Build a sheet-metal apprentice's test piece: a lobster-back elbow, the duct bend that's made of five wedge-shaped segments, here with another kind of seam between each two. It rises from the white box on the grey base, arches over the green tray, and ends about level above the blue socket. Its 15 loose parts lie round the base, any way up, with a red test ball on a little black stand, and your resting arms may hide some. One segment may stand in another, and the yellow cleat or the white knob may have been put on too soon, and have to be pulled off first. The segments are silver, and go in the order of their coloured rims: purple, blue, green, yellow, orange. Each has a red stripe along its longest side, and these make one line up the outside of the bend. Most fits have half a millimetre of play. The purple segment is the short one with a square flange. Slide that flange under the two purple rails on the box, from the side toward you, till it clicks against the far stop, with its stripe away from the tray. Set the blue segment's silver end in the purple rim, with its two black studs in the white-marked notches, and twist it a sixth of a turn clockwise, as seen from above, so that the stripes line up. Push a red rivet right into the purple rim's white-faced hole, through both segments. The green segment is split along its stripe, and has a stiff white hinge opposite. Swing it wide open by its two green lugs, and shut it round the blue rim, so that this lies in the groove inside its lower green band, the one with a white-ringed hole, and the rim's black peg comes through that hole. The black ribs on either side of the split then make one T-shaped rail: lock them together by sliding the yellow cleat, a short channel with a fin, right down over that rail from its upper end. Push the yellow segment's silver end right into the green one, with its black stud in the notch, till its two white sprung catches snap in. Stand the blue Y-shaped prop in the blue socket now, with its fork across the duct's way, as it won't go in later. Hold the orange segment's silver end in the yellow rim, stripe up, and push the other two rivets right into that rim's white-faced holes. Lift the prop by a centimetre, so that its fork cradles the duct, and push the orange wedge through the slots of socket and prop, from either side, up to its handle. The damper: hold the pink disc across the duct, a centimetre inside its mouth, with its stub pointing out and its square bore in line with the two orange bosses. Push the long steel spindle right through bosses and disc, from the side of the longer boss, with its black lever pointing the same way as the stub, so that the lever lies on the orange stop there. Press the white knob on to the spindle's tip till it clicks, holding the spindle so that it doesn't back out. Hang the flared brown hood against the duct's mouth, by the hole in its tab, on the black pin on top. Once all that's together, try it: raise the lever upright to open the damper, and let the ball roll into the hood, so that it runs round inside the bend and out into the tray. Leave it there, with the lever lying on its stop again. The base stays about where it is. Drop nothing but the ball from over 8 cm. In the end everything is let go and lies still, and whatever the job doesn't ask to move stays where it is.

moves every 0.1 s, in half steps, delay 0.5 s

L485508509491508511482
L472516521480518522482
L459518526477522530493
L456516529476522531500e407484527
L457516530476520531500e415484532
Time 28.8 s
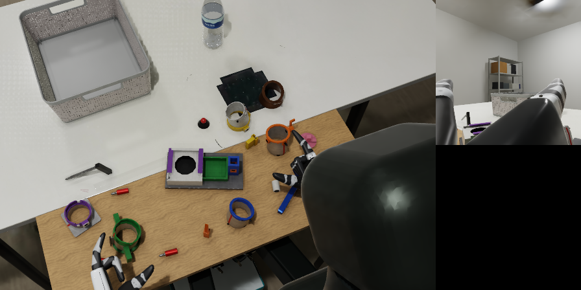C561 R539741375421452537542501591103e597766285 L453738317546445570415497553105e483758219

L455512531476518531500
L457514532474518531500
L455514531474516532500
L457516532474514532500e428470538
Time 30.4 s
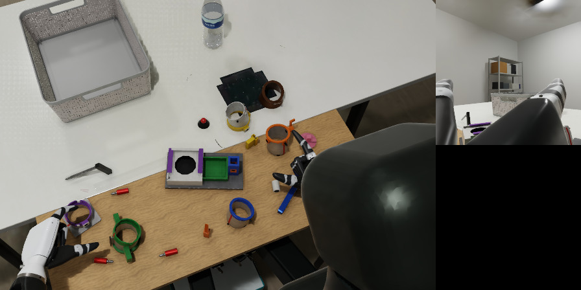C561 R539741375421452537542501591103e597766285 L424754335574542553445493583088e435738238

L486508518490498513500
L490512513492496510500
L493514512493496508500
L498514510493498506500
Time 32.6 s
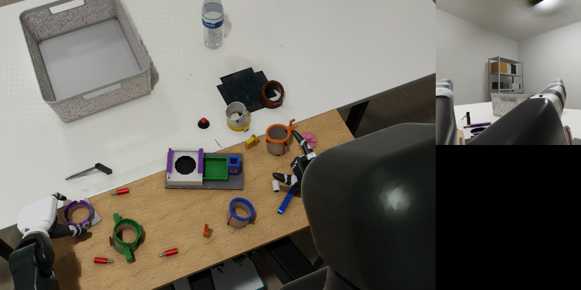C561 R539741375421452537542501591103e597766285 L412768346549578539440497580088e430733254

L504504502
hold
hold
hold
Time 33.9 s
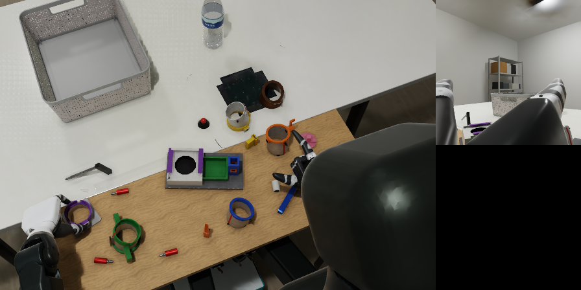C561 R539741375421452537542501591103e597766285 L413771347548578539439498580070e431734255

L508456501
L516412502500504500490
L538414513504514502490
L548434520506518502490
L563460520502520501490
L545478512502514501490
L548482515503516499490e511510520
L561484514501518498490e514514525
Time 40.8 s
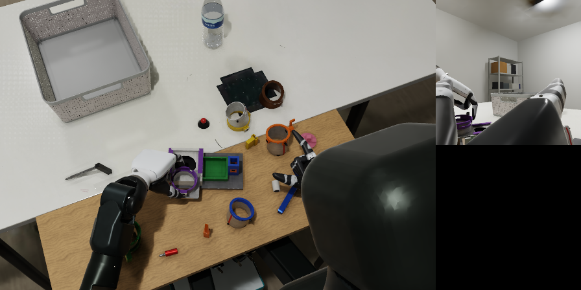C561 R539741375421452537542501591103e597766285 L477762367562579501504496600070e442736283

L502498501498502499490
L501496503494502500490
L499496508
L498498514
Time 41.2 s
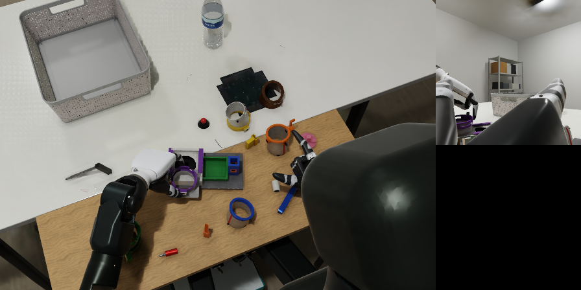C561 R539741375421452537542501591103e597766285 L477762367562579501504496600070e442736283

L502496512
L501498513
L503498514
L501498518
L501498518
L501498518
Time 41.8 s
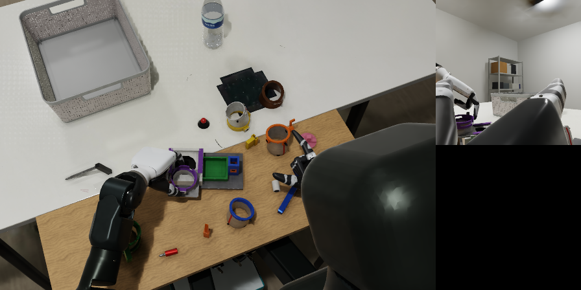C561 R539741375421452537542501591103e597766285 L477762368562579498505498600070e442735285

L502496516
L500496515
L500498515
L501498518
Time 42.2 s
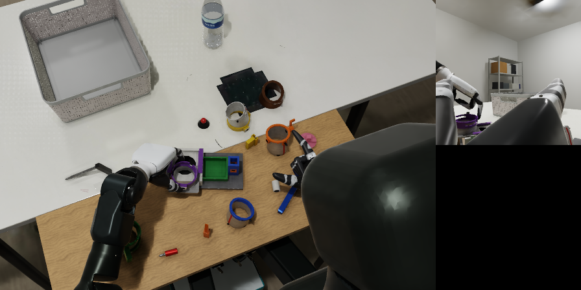C561 R539741375421452537542501591103e597766285 L477762371562579499504498600070e443734288

L501496518e496484516
L501496518e494482515
L500498515
L500498515
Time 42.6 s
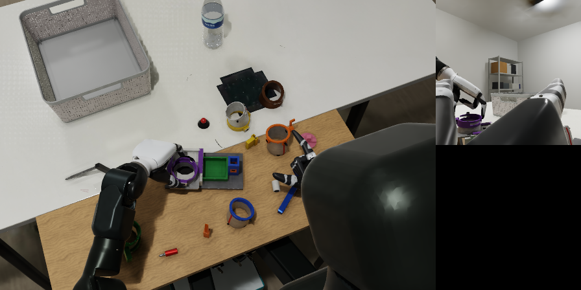C561 R539741375421452537542501591103e597766285 L477762374562579499504498600070e444733290

L502496516
L502496516
L501496518
L501496518
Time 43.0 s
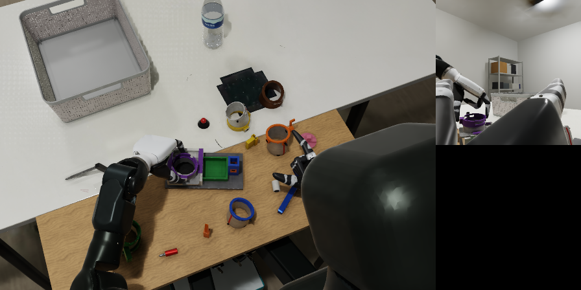C561 R539741375421452537542501591103e597766285 L478762376562579499504498600070e444731292

L502496516
L502496512
L500500500
L500500500
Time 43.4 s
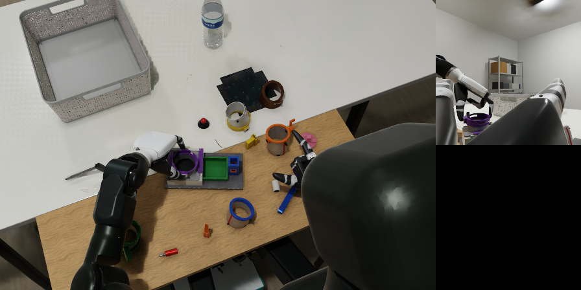C561 R539741375421452537542501591103e597766285 L478762380562579499504498600070e445729295

hold
hold
hold
L501498503500500500519
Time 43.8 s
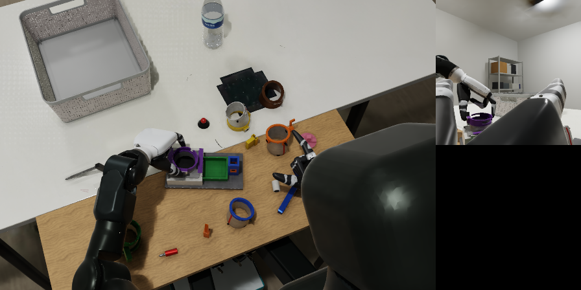C561 R539741375421452537542501591103e597766285 L478762381562579498504499600070e445729296

L499498502500500500519
L499498502500500500517
L502498501500500500506
hold
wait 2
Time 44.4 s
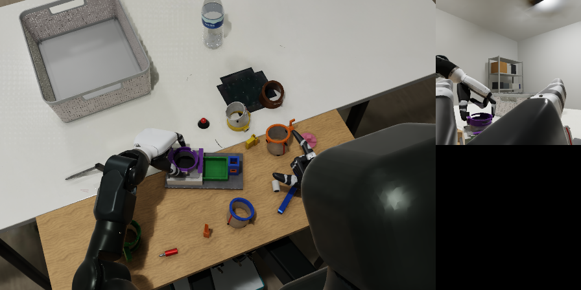C561 R539741375421452537542501591103e597766285 L477762381562579498504499600074e445729296

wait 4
R496504494508496486470 L478480502
R495510487516490472470 L458462502
R495512485520488467488 L447460491507494499500
R497510486523488466500 L440468478512484498500
R495508485522488468500 L444486453513478495500
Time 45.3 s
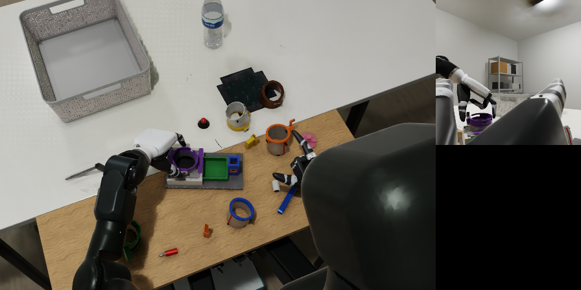C561 R539741375421452537542501591103e599766285 L478762381562579498504499600076e445728296

R495506485523488470500 L443500438514476493500
R497502490518492477500 L453508446511480494500e470526416
R497504490517492479500 L454510444510480496500e475524414
R495506487519492475500e543488526 L451504441513476495500
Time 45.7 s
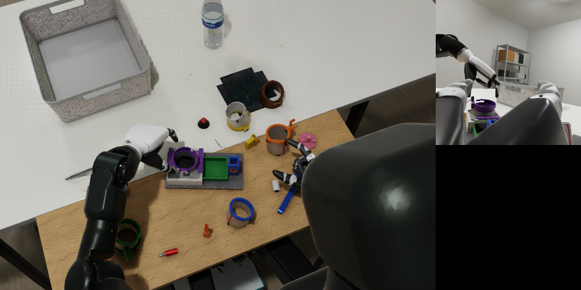C561 R538744373411465528535484592072e603765287 L471755380562578504501495600076e441727292

R494506489517492479500e545486527 L457502446511478494500
R499504493519494480500 L453510442509478493500
R500506494521494476500 L450504438513476495500
R496502490519494480500 L454504444512478496500
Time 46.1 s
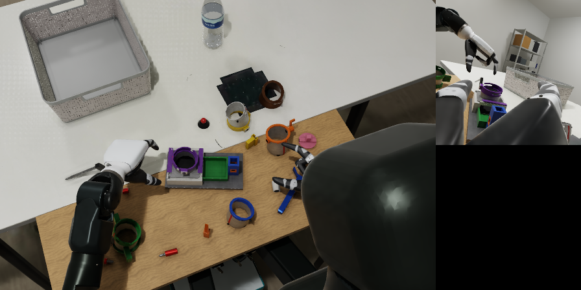C561 R537745371405476520527469591072e609764290 L463754372564575519487486598076e436732279

R496502490519494480500e540482529 L453508442510478496500
R495504487522492479500e545478533 L452504439514476493500
R499506493519494480500 L456504443511478494500
R502504496519496480500 L455508441509478493500e530526428
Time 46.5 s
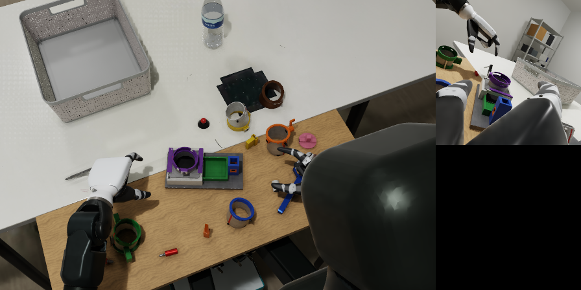C561 R536747369402489513517456588072e616762294 L455752363563569535472477593076e434736265

R496506490522494479500e535478530 L453504440514476493500e539530427
R496504490520494482500e538476533 L457502448513478495500
R500504494521494481500 L463508444511480494500
R500506496524496478500 L457502441514476493500
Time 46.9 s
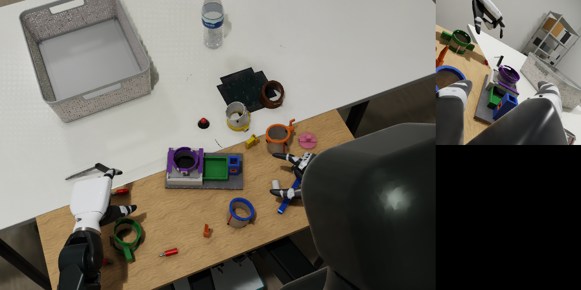C561 R535748366400501508506443582072e621760298 L446751354558563552458469585076e435740250

R497504492520496482500 L459502447512478492500
R495504491519494484500e528476531 L462506445510480491500
R496508490523494481500e532472537 L456502443514476493500e550520451
R500504494523494481500 L461502447513478495500e549522460
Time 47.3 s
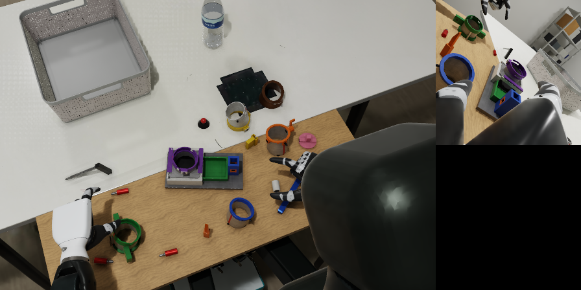C561 R534750364401515505494432573072e627756303 L436750343550554567443462573076e441744236

R502502496522496483500 L464504446514478493500
R497506492525496482500 L458500444516478492500
R495504491521496485500e515480526 L460500449512480492500
R494506489524494484500e518478529 L478506469504488495500
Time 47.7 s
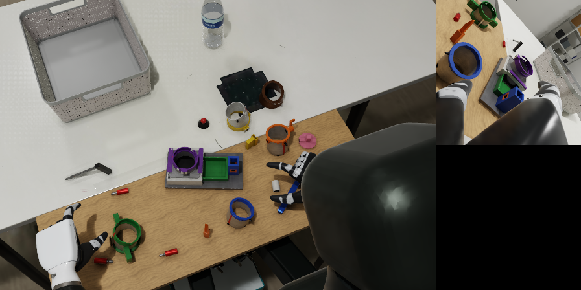C561 R532752361404527504482424562072e630754307 L427748334541545579431458559076e447746227

R496506490533492479500 L494504489
R496504490535492478500
R493506486534492480500
R493508486534492480500
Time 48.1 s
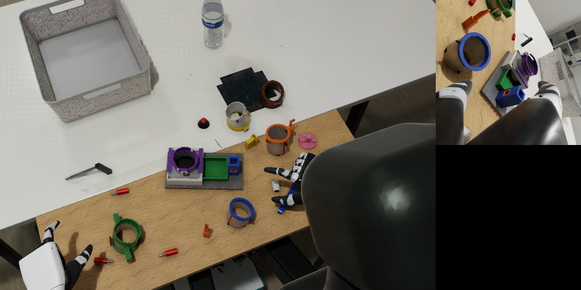C561 R532753360407535507473418551072e633751310 L420747326532536588423455546076e454748221

R491508485534492481500
R492508484535492482500
R492510482535492482500e505486519
R492510482535492484500e506486522
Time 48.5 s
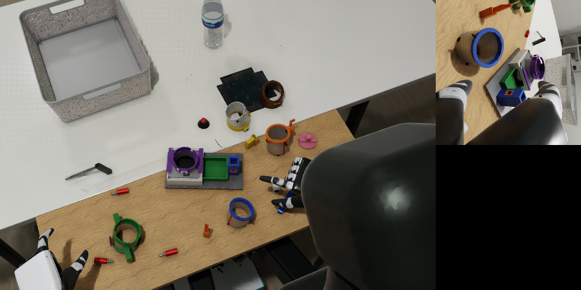C561 R531755357413547512457414528072e635748314 L419748323529535589421456543076e456749219

R493508486535490484500 Le509506504
R493506491537490485500 Le508506506
R491508485537490485500
R492510482535490484500
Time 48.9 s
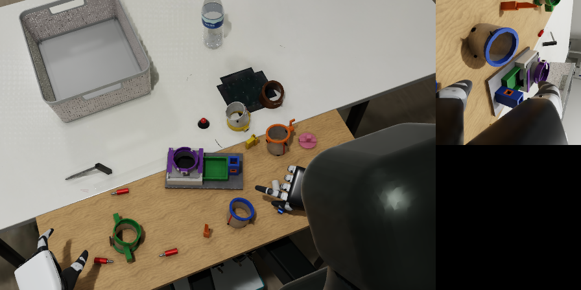C561 R529758353419555520445417504072e635748316 L418748323529535589421456543076e456749219

R491512481534488486500
R491510481535488488500
R491512481535488488500
R489512478535486488500e497492518
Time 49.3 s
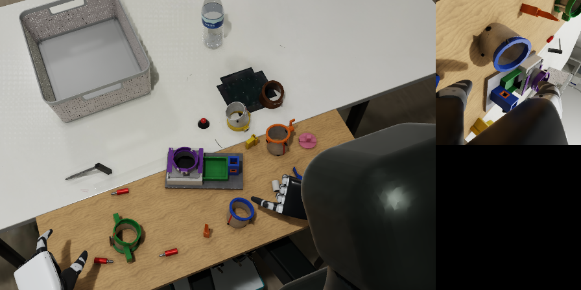C561 R528759351424557530436425480072e635746318 L418747323529534590420456542076e457749220

R489512478535486488500e497490523
R491508485537486489500
R491508490538488492500
R492510488536486491500
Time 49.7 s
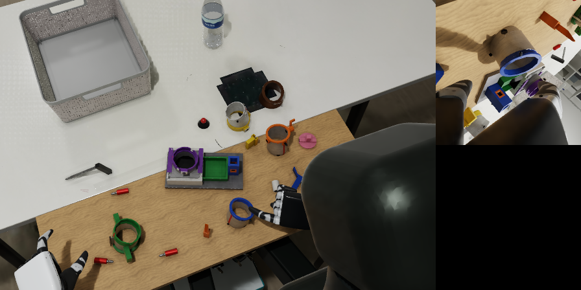C561 R527762349428556540431441458072e635746320 L418748323529534589421456542076e457749220

R491514485533486492500
R492506493521490496500
R490506498510494497500e491492522
R488502504510496497500e489492528
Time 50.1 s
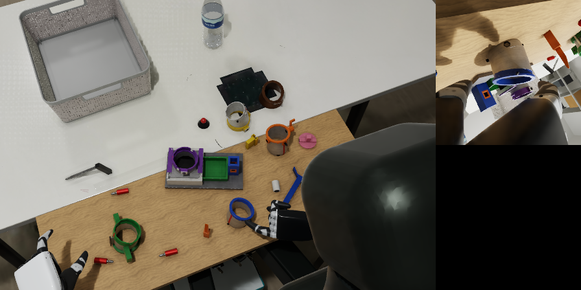C561 R525764344427549547433459438072e634746322 L418748323529534589421456542076e457750220

R486504507514496497500
R485502511513496499500
R484506507512496498500
R488502504507498499500
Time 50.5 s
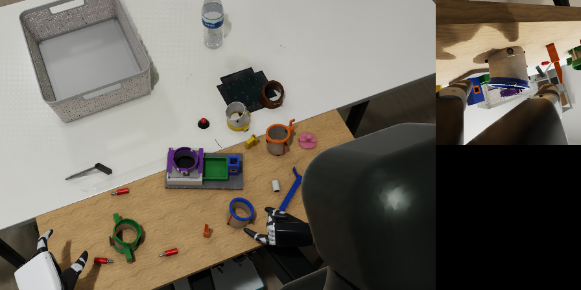C561 R523766342425545549436472429072e634745323 L418748323529534589421456542076e457750220

R492498499e492494519
R496498498e496492516
R497496503
R498496506
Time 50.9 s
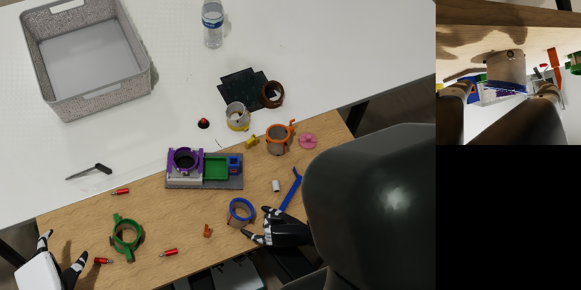C561 R521768343425543551437480425072e631745326 L418748323529534589421456542076e457750220

R500498504
hold
hold
hold
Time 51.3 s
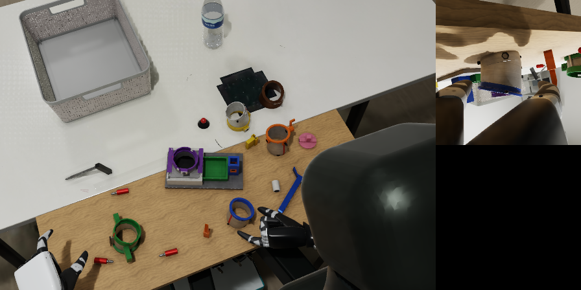C561 R520767342424542550439481423072e630744328 L418748323529534589421456542076e457750220

hold
hold
hold
R493502508
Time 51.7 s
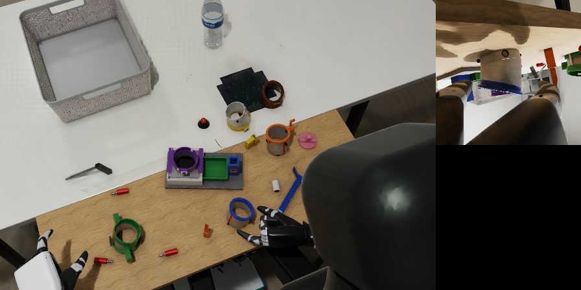C561 R520767343424542550438481424072e630744329 L418748323529534589421456542076e457750220

R485504515
R481502516
R485498509
R487498505e488494519
R487500505e486492523
R485500509
R487500512
R486502507502498501500
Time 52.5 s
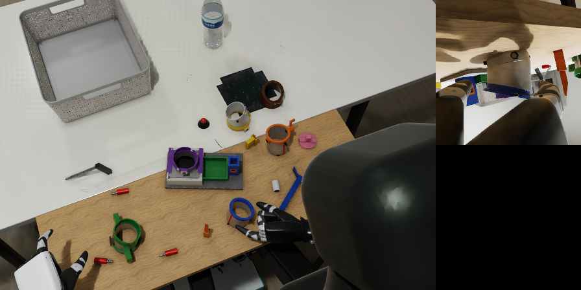C561 R519769346426543552437482425072e628744330 L418748323529534589421456542076e457750220

R490502503
R494500500
R496500494
R496498494
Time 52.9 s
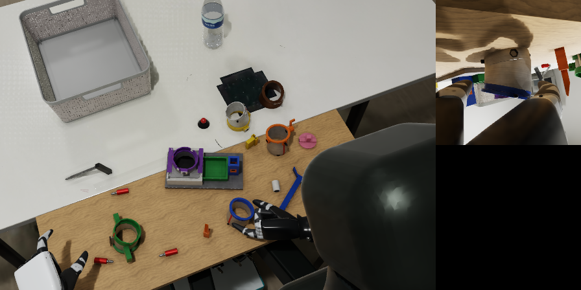C561 R517769348425542551438481424072e626743333 L418748323529534589421456542076e457750220

R496498494
R496500494
R497500497
hold
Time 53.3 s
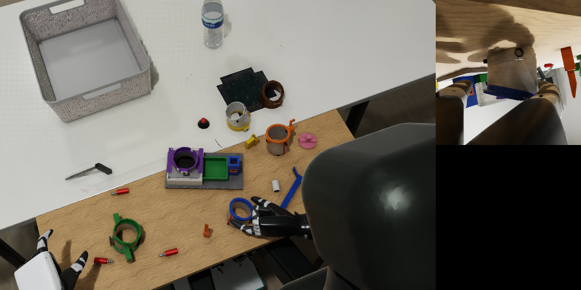C561 R516769349425542552437482424072e625743334 L418748323529534589421456542076e457750220

hold
R500500500500498500460
R500500500500498500460
R501500503500500500460
R501500503500502500460
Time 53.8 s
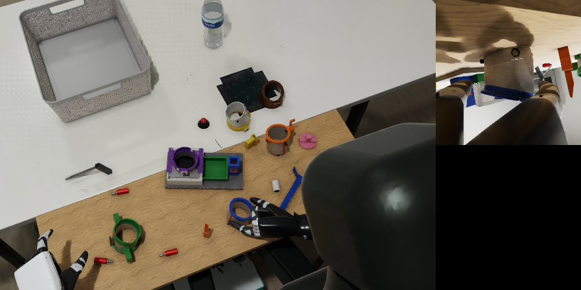C561 R515769349425542551438482424072e625743334 L418748323529534589421456542077e457750220

R501500503500500500460
hold
hold
hold
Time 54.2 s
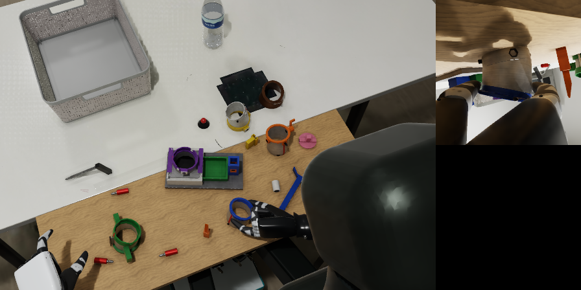C561 R515769348424542550439482423058e625743334 L418748323529534589421456542077e457750220

hold
R497458501
R494416504
R473398528504490506490
R455406553507482509490
R449430566508482506490
R449444566508484506490e457448567
R453452556507486505490e458454554
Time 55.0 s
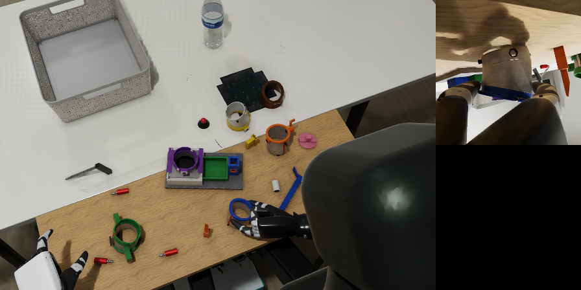C561 R514764347425544549439480424058e624741337 L418748323529534589421456542077e457750220

R451460556507484505490
R449462557506482507490
R448464559506486507490
R444468557503486508490
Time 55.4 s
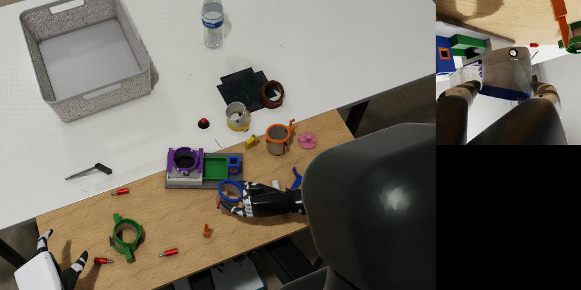C561 R507752355418540541448478417058e620734346 L418748323529534589421456542077e457750220

R445474551503484508490
R448480548504486506490
R459482531502490505490
R467492523500492504490
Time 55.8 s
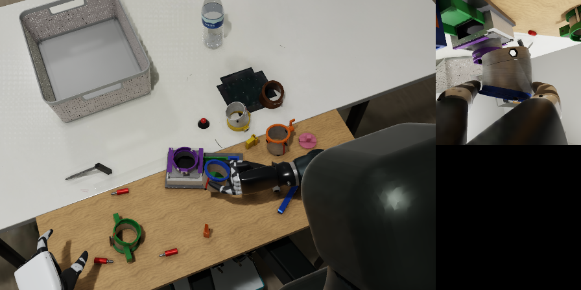C561 R499747366413538532458479411058e612728355 L418748323529534589421456542077e457750220

R473504517500492504490
R474510515501494503490
R478510511
R482506508501496503490
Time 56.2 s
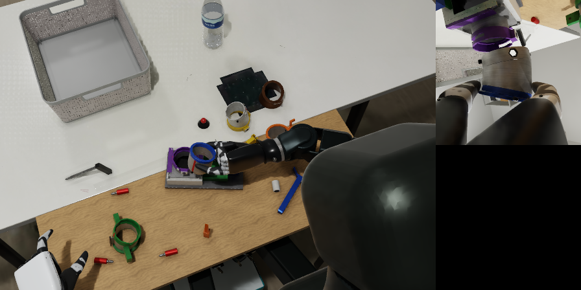C561 R491744376409534524468480407058e601725359 L418748323529534589421456542077e457750220

R485506505e473516491
R486508507499496502490e474516489
R486510503
R486514503500498500490
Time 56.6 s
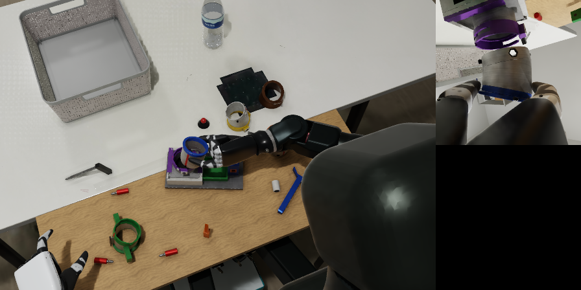C561 R487746379408533520472479406058e594725360 L418748323529534589421456542077e457750220

R489504500
R494502500
hold
hold
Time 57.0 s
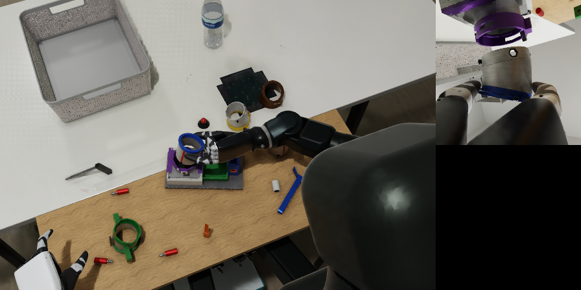C561 R485746381407531518475479405058e590726359 L418748323529534589421456542077e457750220

R499496497
R498496499
hold
hold
